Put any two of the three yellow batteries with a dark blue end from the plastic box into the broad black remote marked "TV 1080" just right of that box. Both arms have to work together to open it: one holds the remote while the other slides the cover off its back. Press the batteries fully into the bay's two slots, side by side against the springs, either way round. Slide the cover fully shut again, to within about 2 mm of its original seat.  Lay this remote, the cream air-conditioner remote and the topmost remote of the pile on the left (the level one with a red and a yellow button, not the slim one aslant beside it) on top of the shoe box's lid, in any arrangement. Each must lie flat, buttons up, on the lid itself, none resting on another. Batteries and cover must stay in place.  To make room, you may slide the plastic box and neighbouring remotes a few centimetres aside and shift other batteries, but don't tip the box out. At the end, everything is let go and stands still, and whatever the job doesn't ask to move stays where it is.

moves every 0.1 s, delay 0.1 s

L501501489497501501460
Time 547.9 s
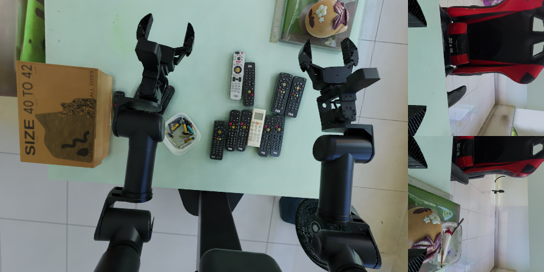C598 R592653309496527596600500504106e589614164 L477652322521527594598500479105e453614179

L503503479494502502460
L505505461490503504460e472496475
L507506448486504505472e465493470
L510507437484507507488
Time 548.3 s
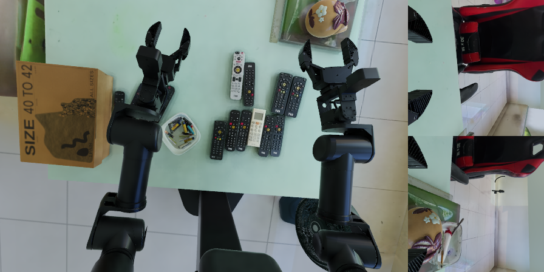C598 R592653309496527596600500504106e589614164 L478654312521539590597501476066e448614173

L512506434483507506495
L510507433482506506500
L509505434483506506500
L509505435484505506500e488493483
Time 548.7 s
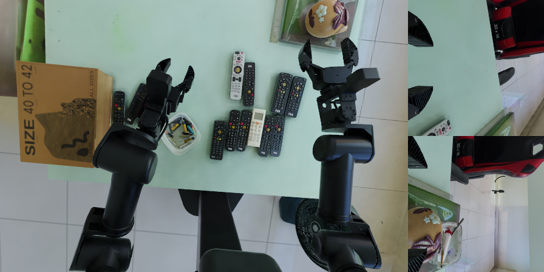C598 R592653309496527596600500504106e589614164 L482658285524563574594502467059e440611162

L509507435483505506500e493495487
L513509435483504505500
L515509437485502505500
L520510439486500504500
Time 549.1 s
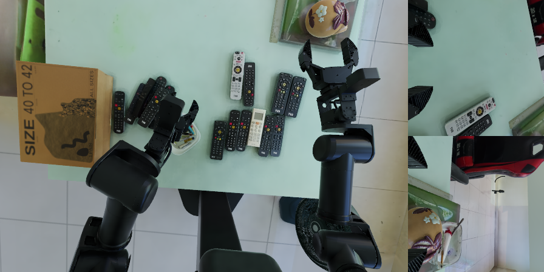C598 R592653309496527596600500504106e589614164 L485661259521581555593502462059e440609156

L520511442487498503500
L522512446488496502500
L522514447488495502500e516497483
L525516447488494502500e519495480
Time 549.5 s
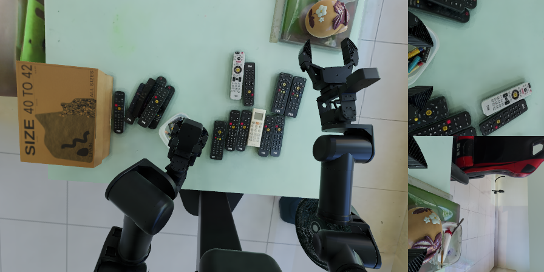C598 R592653309496527596600500504106e589614164 L492666239515589543594501465059e450610148

L521520447488492503500
L528520444489492501500
L527519447490491502500
L527518448490492502500
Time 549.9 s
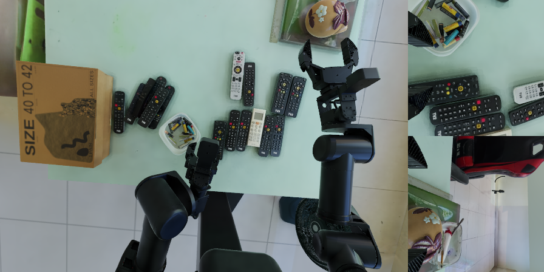C598 R592653309496527596600500504106e589614164 L501672219508595531597499475059e460607138

L526518449490492502500
L519513461492494501500
L515509471494497500500
L507504487497499501500e495500500
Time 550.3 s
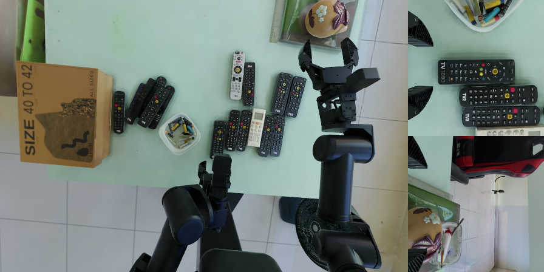C598 R592653309496527596600500504106e589614164 L511679201502598519599500487059e463603131

L504502494e495501502
hold
hold
hold
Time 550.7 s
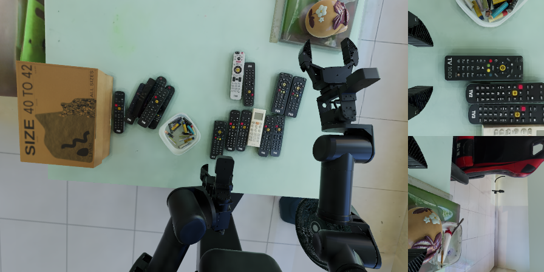C598 R592653309496527596600500504106e589614164 L512679198502599517599500488059e460603131

L501510506506500499500
L502518512513500498500
L503522511514501498500e458501512
L505519508511501498500e468502514
L503517508510501499500
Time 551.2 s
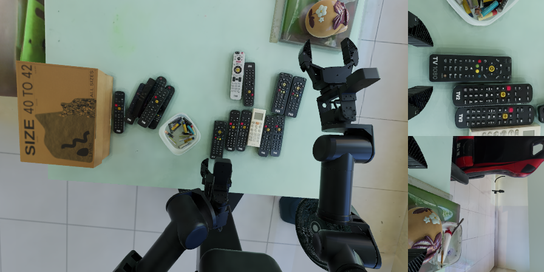C598 R592653309496527596600500504106e589614164 L513685203504595531599500489059e451603133

L503511505507501499500
L503509502503501500500
L502508505
L502507506502500500500e494505512
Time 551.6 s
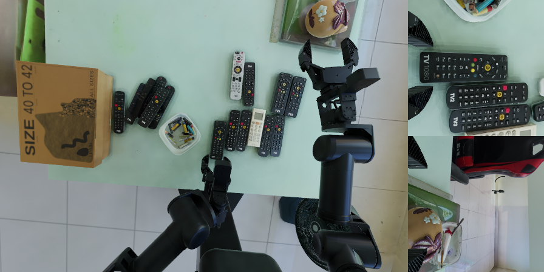C598 R592653309496527596600500504106e589614164 L513691206505591540599500488059e445603136

L502505504e491504512
L501506503
L501505503
L501506504
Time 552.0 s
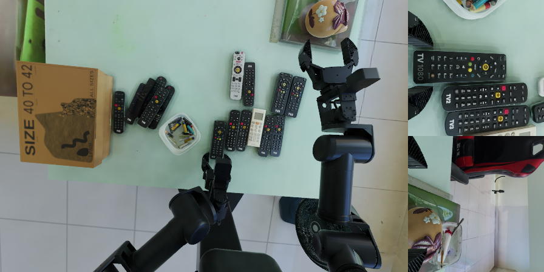C598 R592653309496527596600500504106e589614164 L514693207504591542599501488059e444605140

L501505504
L501503503e497502507
L501501502e496502506
L500500500500501500460
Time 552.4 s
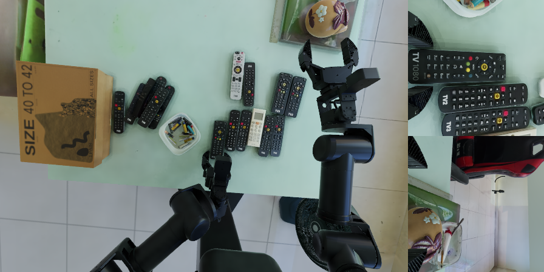C598 R592653309496527596600500504106e589614164 L514694209505591542599500488059e444606141

L501500499500500499460
L501500500500500499460
L501500499500500500460
L500500499500500500460
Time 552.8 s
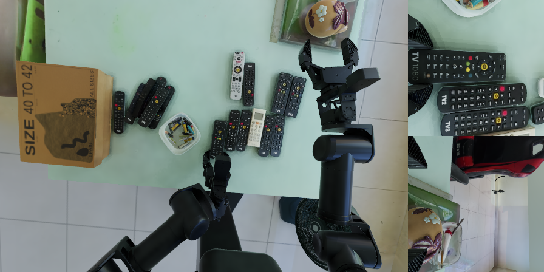C598 R592653309496527596600500504106e589614164 L514694209505590542599500488051e443606142

hold
hold
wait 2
R494497496496498503467 L500492500
R488493493492496506467 L500484500
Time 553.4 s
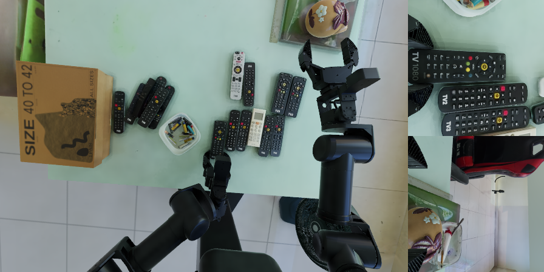C598 R592653309496527596600500504106e589614164 L514694209505591542599500488051e443606142

R481484488487493511471e524495496 L501474503
R476480484483492514485e530493504 L500469505
R473475483481490513500 L496464516506505501490
R471472485481489514500 L492461525512509503490e476498514
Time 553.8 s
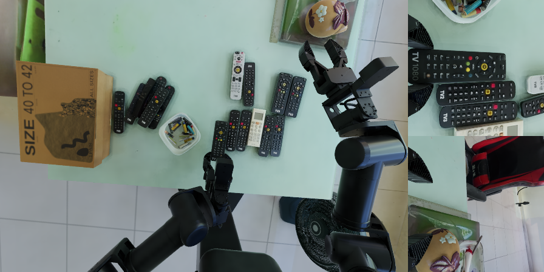C598 R582650302479548585597521512073e596612165 L514684210505590543599500487051e441605142

R475471486482490515500 L487465534520514505490
R477472487482491515500 L487470538524517505490
R475473487481491515500e500489549 L485474535524518506490
R474473488481491516500e511481549 L487474535523519506490
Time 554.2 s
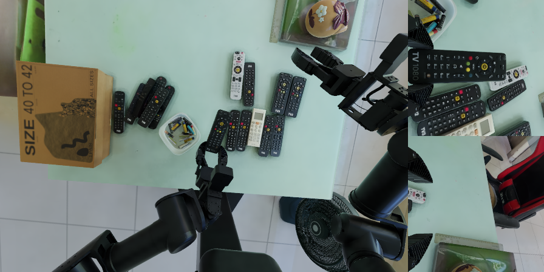C598 R569641293455563563587546516073e599609178 L508671223510576565594514469051e427602150

R476475487480492516500 L486474536523519506490
R478479485479491515500 L485474537524518506490
R473480481477490516500e530466537 L484475536524518507490
R471479479475489517500e527463537 L484477534524518507490
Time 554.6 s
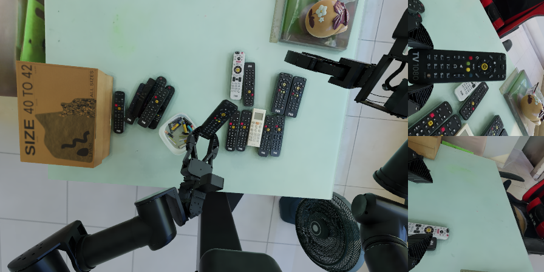C598 R558632287435564540573567512073e605601194 L502660237524552582582535454051e413594161

R471480479474489518500e523461537 L483477535524518507490
R473483480474489517500e516460537 L482478535524518507490
R477487482476490513500 L482477537524517507490
R475486481478489513500 L482477537524517507490
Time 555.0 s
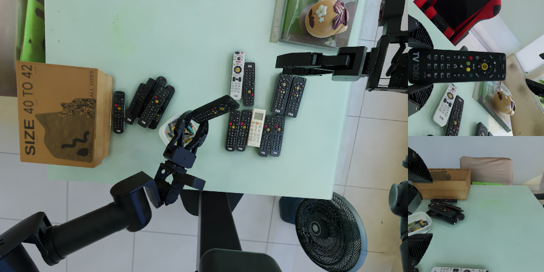C598 R545622278415552508552585496073e612587208 L496651250543525587565559451051e403585171

R471488481479489513500 L482476538524517507490
R471490481480490511500 L480476539524517507490
R467500482485492506500 L480476539524517507490
R462508484489494503500e476485520 L480477539524516507490
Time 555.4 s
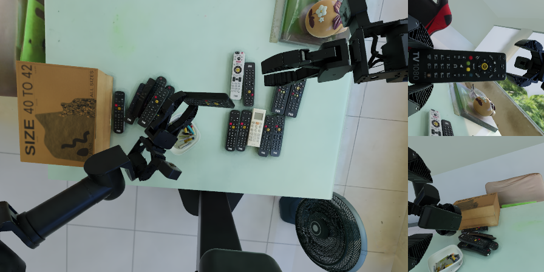C598 R532615271407532485535591478073e609573221 L490641263564502577547579459051e400581180

R468513487495496500500e486496509 L484482532518511505490
R478511493 L489486525513507503490
R489505496 L496492513507504501490
R497502498 L497495508
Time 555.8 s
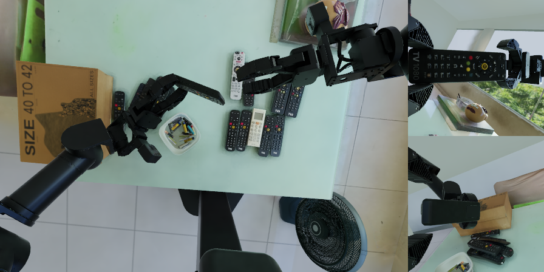C598 R520618267407530479535590474073e604570225 L485636273575491565535589472051e402581187

L500497502
L500498502
L501498502
L500498502
L500498501
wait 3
R490503497
R482506495
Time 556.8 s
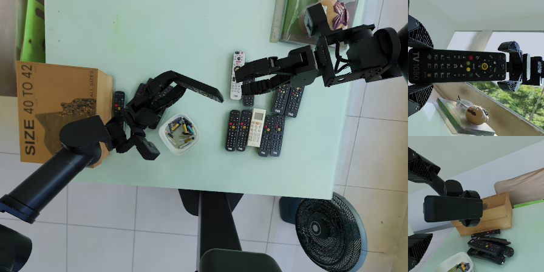C598 R520619267407530479535590474073e604570225 L484635274575490565535590473051e402582188

R486505494
R488504496
R487504498
R486504496
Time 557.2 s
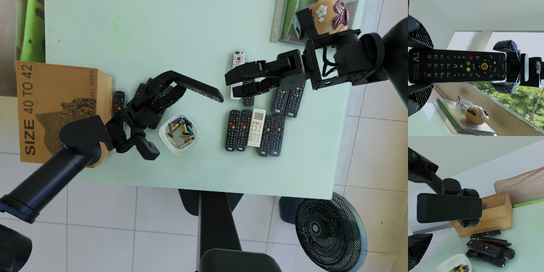C598 R514621266407530479535590474073e604572224 L484635274575490565535590473051e402582188

R489503496e501497501
R491502497e501495502
R494502499
R494501500
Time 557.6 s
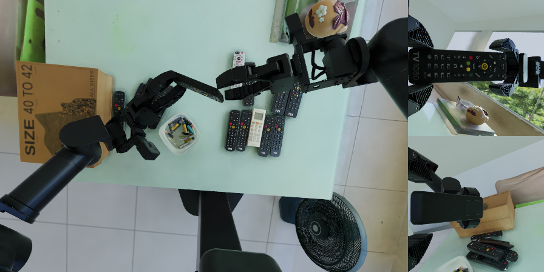C598 R510622264407530479535590473073e603572224 L484635274575490565535590473051e402582188

R492501500
R492501498
R495501498
R498500499
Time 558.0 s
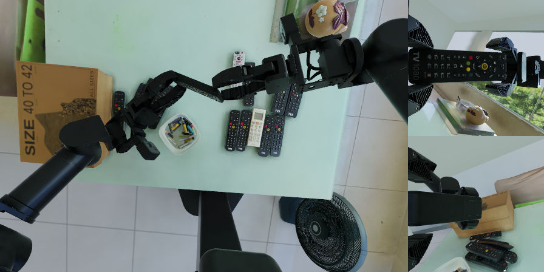C598 R508623264407530479535590474073e603572224 L484635274575490565535590473051e402582188

hold
R500500501500500499460
R500500501500500499460
R499500501500501500460
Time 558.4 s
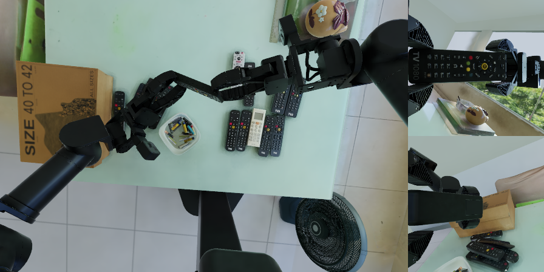C598 R507623263407530479535590473065e603572224 L484635274575490565535590473051e402582188

R499499501500501500460
R500499501500500500460
R500500501500500500460
hold
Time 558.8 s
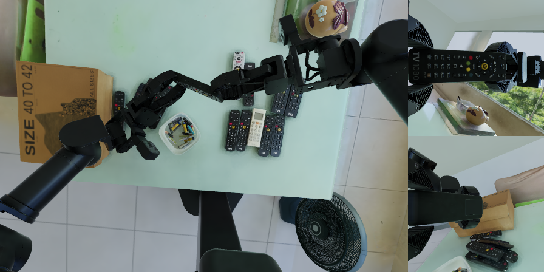C598 R507623264407531479535590473051e603572224 L484635274575490565535590473051e402581188

hold
hold
hold
L500500500500500500520
L500500500500500500520
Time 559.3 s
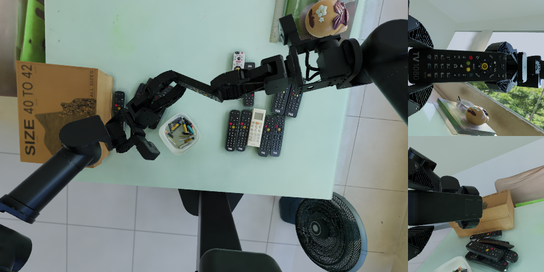C598 R507623264407530479535590473051e603572224 L484635274575490565535590473051e402581188

L500500500500500500518
L500500500500500501508
hold
hold
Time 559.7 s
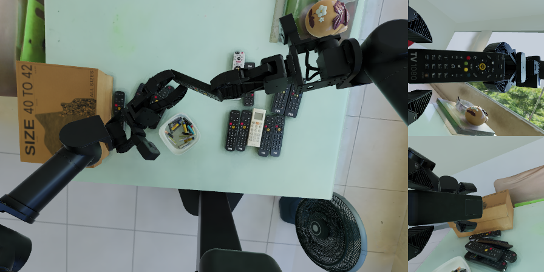C598 R507623264407531480535590473051e603572224 L484634274576490565535590473069e402581188

hold
hold
L491502493
L483503486
R501507500506499499490 L473506480496500504500
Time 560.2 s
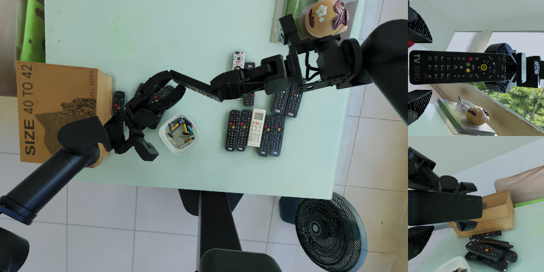C598 R507623264407531479535590473051e603572224 L482634273575490565535590474069e401579187

R501514501511497497490 L467508479492501507500
R501522504519496496490 L472507493486502514500
R501528505525495495490 L482506506481503519500
R501528503527494495490 L490499516481503520500
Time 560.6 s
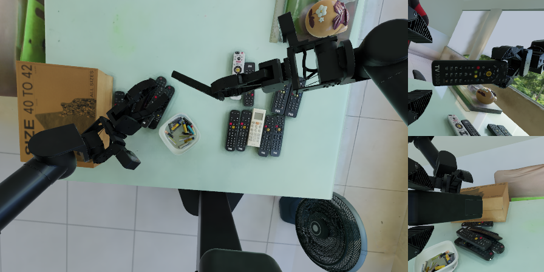C598 R508632265410541482542591495051e605573223 L471638268576512564521589458069e394567186

R501530502527494494490 L494498520482504520500
R500531501527494495490 L500500519482504520500
R501532500528493495490 L503504519482503521500
R501534499527493494490 L511508516482503520500
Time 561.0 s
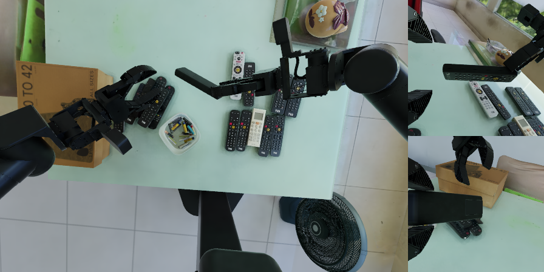C598 R510645267416554494549580535051e611575218 L467642274569553550492574433069e391555189

R501534498527494494490 L515511515482503519500
R501535498527494494490 L524518511482503518500
R502536497527493493490 L528523510483503519500
R501536497527493493490 L535529506482503519500
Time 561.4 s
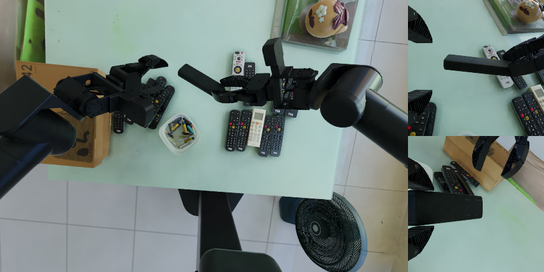C598 R511658270421561511551554568051e615580212 L472651278549583527470545416069e397566195

R501536497526493494490e499521480 L535533506482503519500
R502539496526494494490e495524480 L535535505483503518500
R502541498525495494490 L532535504484503517500
R500545496519495495490 L524532502489502512500
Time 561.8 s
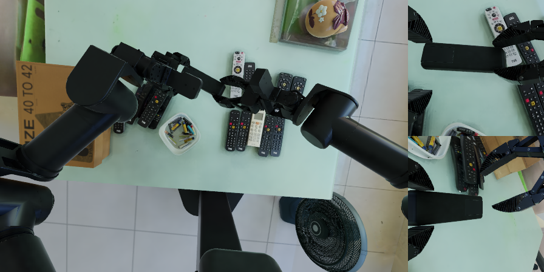C598 R512670271425561526547521586051e615586206 L483663279527596504459515410069e414582210

R500548496513496496490 L516529503494501507500
R501540497506499498490 L509530501497500504500
R501531497 L510529499
R500516498 L508526498
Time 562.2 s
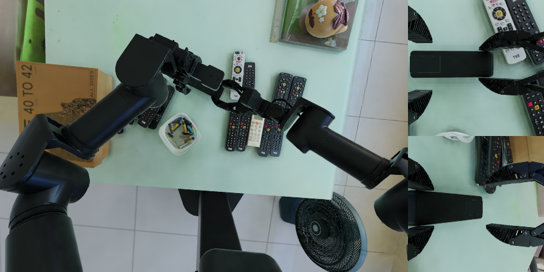C598 R512688271427558535543500590051e607595203 L491677280516598492457500410069e430588220

R500506498 L507523498
L504514497
L501506498e504505496
L500502499
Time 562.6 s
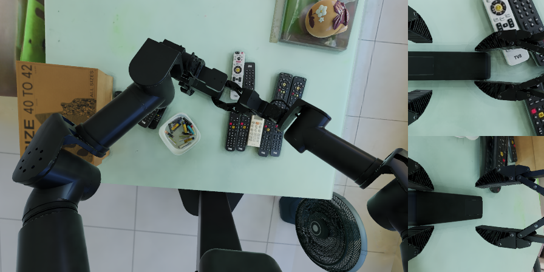C598 R513691271427558535544500590051e605596202 L493683279516598492457500410069e434591221

L501501498
hold
hold
R499501500
R499502500
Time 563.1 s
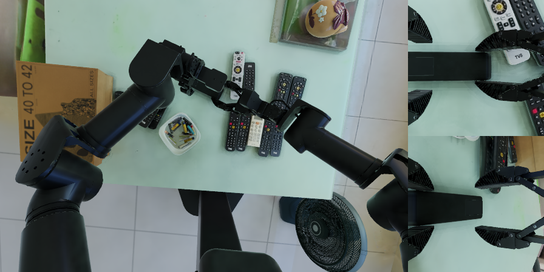C598 R513691270427558535544500590051e604596202 L493684279515598492457500410069e435592220

R499503500
R500503500
R500503501
R499502501
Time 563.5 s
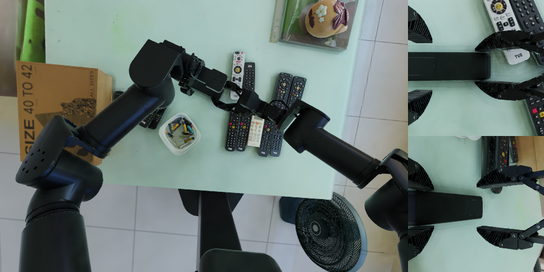C598 R513692270427558535543500590051e604597202 L493684279515599492457500410069e435592220

R500503500
R501504499
R501505499
R500500500
